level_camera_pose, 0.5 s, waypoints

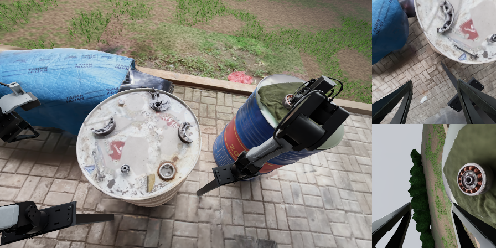R 657 507 518, 65 32 69, -22 95 -24, 69. L -445 504 240, 15 97 19, 81 -1 -58, 75. Camera 716, 11 86 49, 99 -12 0
R664627379565532569478595476069 L389626310515597519581499442075

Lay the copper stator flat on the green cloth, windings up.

R661637376561546564468589466068
